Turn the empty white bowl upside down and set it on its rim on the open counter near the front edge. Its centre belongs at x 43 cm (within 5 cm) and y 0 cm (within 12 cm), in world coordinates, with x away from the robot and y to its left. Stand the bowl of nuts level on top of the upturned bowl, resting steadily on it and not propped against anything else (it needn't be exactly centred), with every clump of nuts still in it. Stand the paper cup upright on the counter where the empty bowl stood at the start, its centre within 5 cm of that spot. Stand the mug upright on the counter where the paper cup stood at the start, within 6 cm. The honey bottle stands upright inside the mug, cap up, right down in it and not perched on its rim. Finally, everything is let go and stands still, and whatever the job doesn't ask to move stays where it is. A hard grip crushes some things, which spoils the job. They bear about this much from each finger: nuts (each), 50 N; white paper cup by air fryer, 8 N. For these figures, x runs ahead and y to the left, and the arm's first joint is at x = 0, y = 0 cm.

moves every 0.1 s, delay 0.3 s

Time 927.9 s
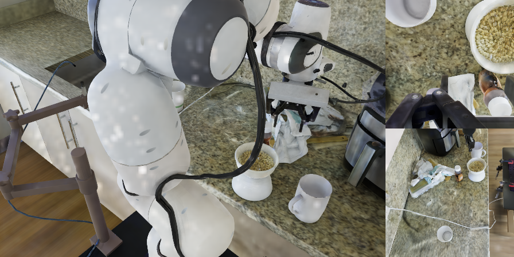C539 R568651437502600501406502534066e492542352

R491509546499502502500
R495509535499503502500
R497511529
R499512523
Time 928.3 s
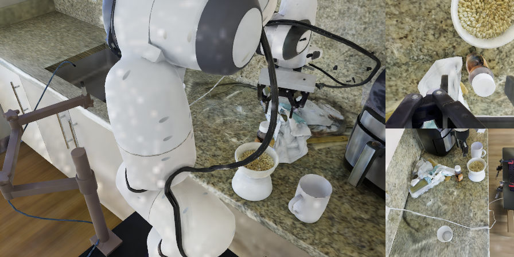C539 R564650451502600501406501534066e497543358

R499512521
R499511519
R501508517
R503508514
